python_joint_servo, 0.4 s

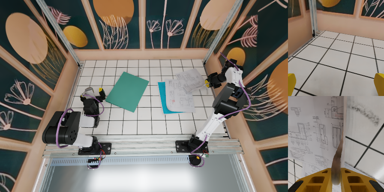R joints -26 118 101 -62 -18 44, 411 -472 108, 31 17 -93, -89 -29 -35, 8. L joints -2 87 11 69 -18 -6, 353 342 124, 96 27 -12, 28 -96 6, 93. Camera -106 -2 845, 50 -1 -87, -2 -100 0
right.servo_j([-0.461, 2.055, 1.770, -1.084, -0.315, 0.776])
right.gripper.move(0.008)
left.servo_j([-0.033, 1.512, 0.184, 1.201, -0.316, -0.098])
left.gripper.move(0.093)

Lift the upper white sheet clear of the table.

right.servo_j([-0.451, 1.988, 1.851, -0.955, -0.503, 0.851])
right.gripper.move(0.000)
left.servo_j([-0.054, 1.452, 0.202, 1.106, -0.334, -0.130])
